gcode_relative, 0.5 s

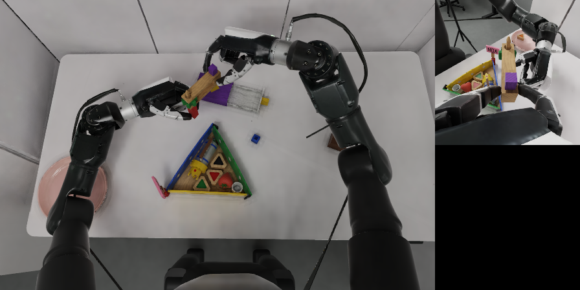R 505 13 259, -50 59 -63, 72 69 7, 20, tips -11 133 169, -8 176 167, -14 119 104, -35 126 109, -55 129 107. L 456 67 187, -60 -80 -2, 80 -60 3, 14, tips 2 132 172, 0 169 169, 10 120 106, 31 124 110, 49 127 105. Camera 150 -7 849, 32 2 -95, -2 -100 -3

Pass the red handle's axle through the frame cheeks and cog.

T1 G91 G1 X-0.4 Y0.5 Z2.1 A0.3 B-0.5 C0.3 S48.3
T1 M100 (thumb) -1.6 -10.2 2.6
T1 M100 (index) -1.4 8.7 1.5
T2 G91 G1 X0.2 Y0.1 Z0.8 A-0.1 B0.1 C0.0 S0.0
